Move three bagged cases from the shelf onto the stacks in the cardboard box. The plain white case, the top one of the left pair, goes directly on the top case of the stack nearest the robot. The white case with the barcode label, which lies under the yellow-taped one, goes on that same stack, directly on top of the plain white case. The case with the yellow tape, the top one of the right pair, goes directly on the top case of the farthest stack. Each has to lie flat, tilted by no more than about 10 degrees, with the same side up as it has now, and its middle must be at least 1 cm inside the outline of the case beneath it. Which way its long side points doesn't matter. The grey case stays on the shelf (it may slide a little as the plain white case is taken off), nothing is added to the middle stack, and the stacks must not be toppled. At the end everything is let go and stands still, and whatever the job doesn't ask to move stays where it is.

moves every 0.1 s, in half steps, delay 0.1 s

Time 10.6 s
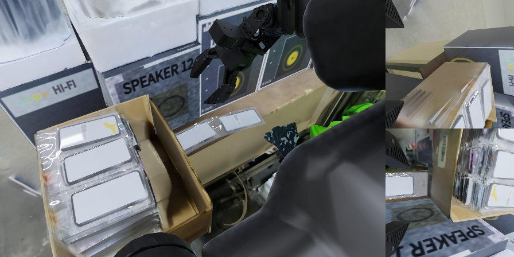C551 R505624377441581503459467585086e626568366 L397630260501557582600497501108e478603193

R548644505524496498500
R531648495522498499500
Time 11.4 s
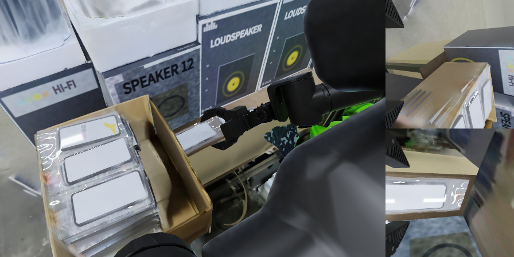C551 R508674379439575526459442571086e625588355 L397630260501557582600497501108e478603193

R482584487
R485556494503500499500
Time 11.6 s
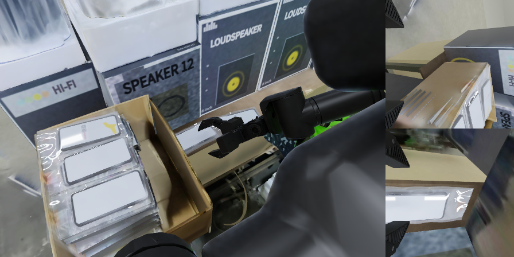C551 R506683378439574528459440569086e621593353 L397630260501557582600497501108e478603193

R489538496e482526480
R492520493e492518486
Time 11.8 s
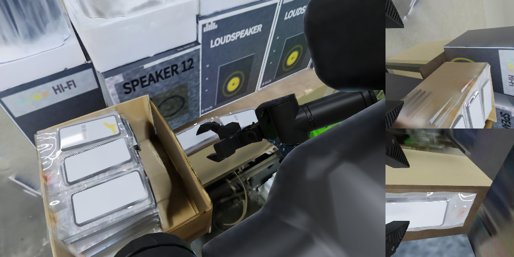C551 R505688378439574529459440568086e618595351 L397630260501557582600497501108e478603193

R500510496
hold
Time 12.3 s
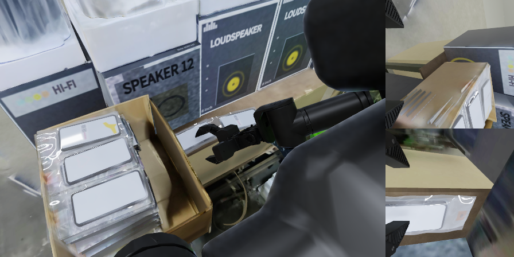C551 R504690377439574529459440568086e617597350 L397630260501557582600497501108e478603193

R482530515500500500522
R483532513500500500518
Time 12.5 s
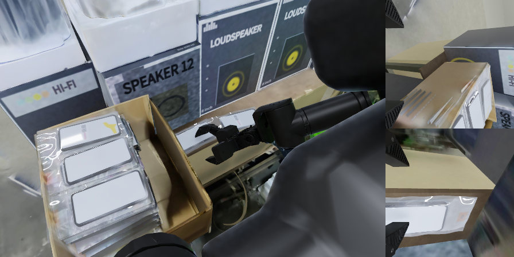C551 R503692378439574529459440569094e616598350 L397630260501557582600497501108e478603193

R489528510500500500508
R496522502
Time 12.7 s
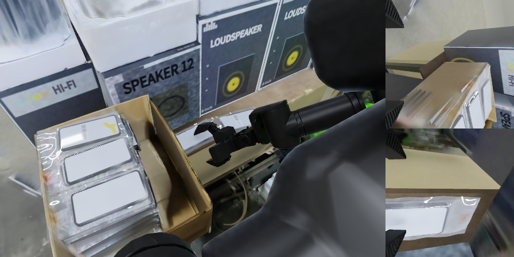C551 R501695379439574528459440569108e613599349 L397630260501557582600497501108e478603193

R498516499
R500514496
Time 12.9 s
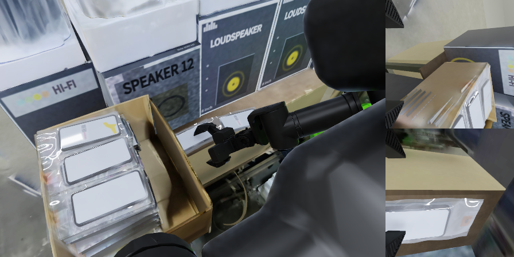C551 R501697380439574529459440569108e612600348 L397630260501557582600497501108e478603193

R501518494
R504512489
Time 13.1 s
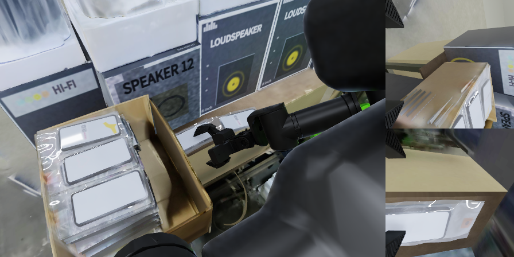C551 R501698380439574529460439568108e611600348 L397630260501557582600497501108e478603193

R511510481
R515508474
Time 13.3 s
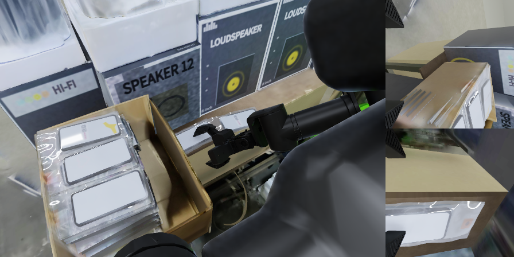C551 R501698379439573529460439568108e611600348 L397630260501557582600497501108e478603193

R518508473
R519508472
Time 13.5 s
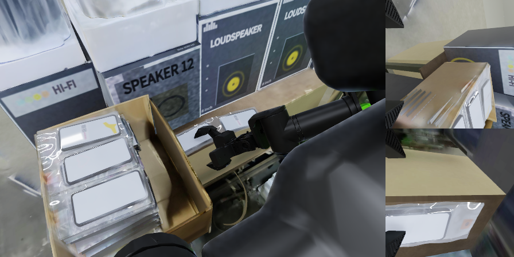C551 R502698377439573529460439568108e613601347 L397630260501557582600497501108e478603193

R519508472
R518508473
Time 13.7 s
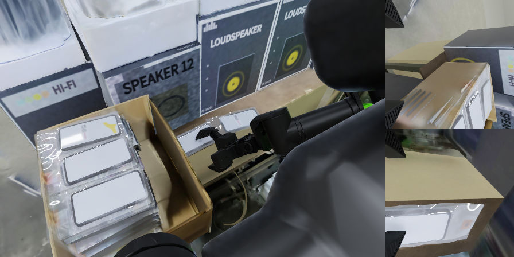C551 R503698375439573529460439568108e614601347 L397630260501557582600497501108e478603193

R518508473
R514498480
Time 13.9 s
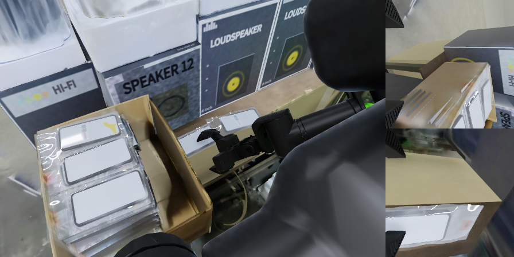C551 R504698373439573529460439568108e615601347 L397630260501557582600497501108e478603193

R510490487
R506476497487498495500
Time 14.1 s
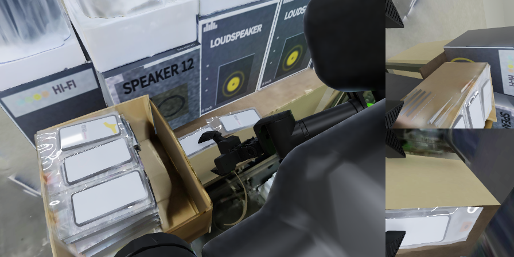C551 R506698372439574529459440569108e616600347 L397630260501557582600497501108e478603193

R506466501475496492500
R502450524464494495500
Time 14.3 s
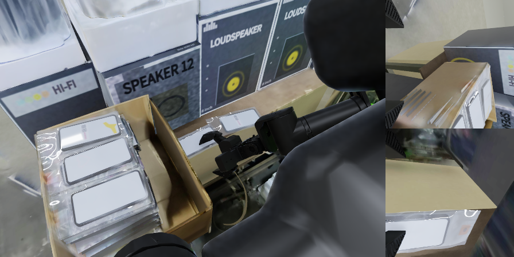C551 R507695370442579520456449574108e618597349 L397630260501557582600497501108e478603193

R505452531455492494500e510464531
R508456553454494496500e494472526
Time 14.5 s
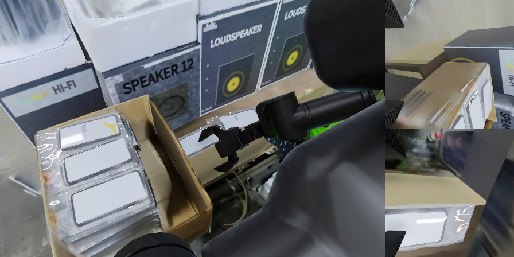C551 R507692370443582507453460578108e619595352 L397630260501557582600497501108e478603193

R506460557453496498500
R502470559457498498500
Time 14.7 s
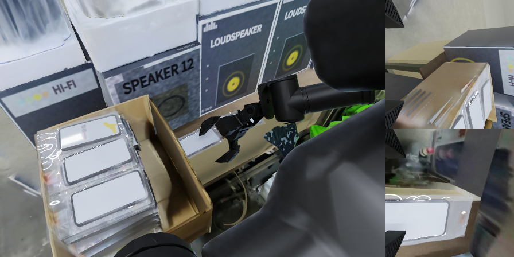C551 R509688375445582486449480584108e617592355 L397630260501557582600497501108e478603193

R495474555461498500500
R492486549471500502500
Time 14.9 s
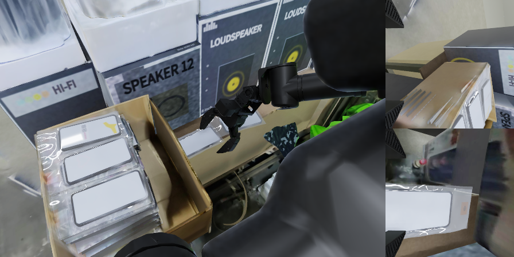C551 R509686378445580476448489585108e613591356 L397630260501557582600497501108e478603193

R491496548479502500500
R492500525488502500500
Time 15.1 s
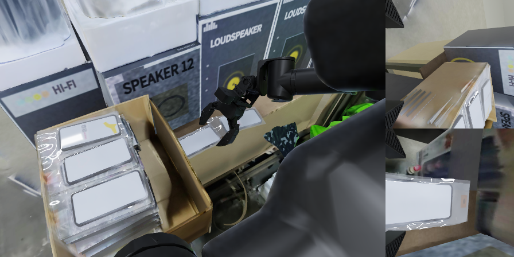C551 R509685383445577467448499585108e606592357 L397630260501557582600497501108e478603193

R492498514
hold
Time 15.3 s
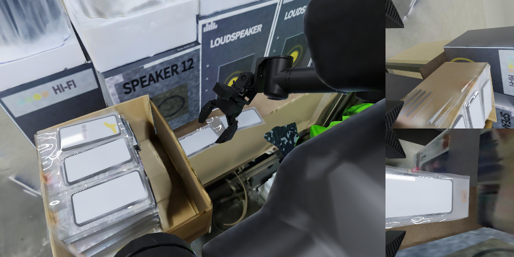C551 R508685385445576467449500586108e603592357 L397630260501557582600497501108e478603193

hold
R497496498
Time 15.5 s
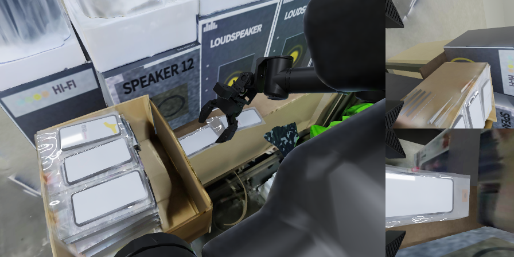C551 R508685385445576467449500586108e603592357 L397630260501557582600497501108e478603193

R498496499
hold
hold
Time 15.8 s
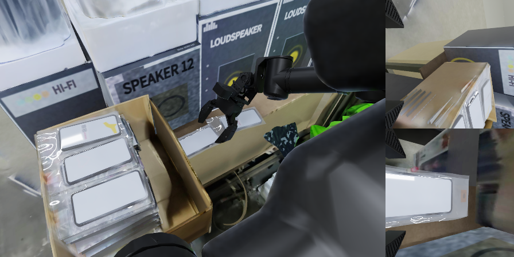C551 R508685385445576467449500586108e603592357 L397630260501557582600497501108e478603193

hold
hold
R497506501500502500482
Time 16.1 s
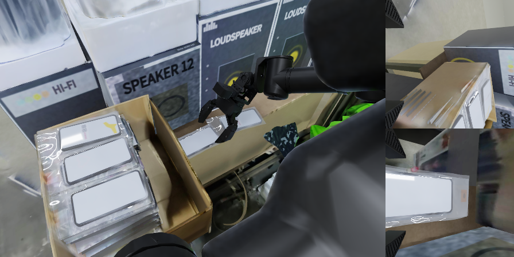C551 R508685385445576467449500586108e603592357 L397630260501557582600497501108e478603193

R496512500501504498482
R497514498500502500485
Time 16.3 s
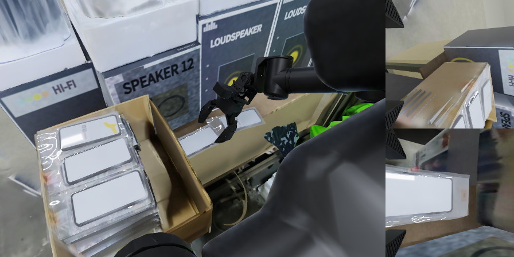C551 R508685385444576467449500586102e603592357 L397630260501557582600497501108e478603193

R499512495500500500493
R501510498
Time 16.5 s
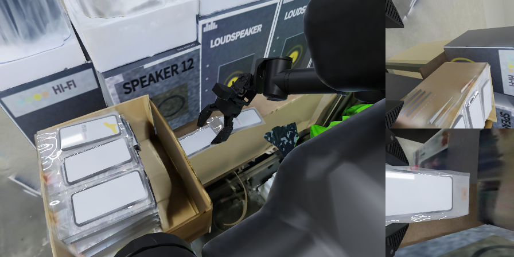C551 R507686385444576468450500587090e602592357 L397630260501557582600497501108e478603193

R501506498
R501504498
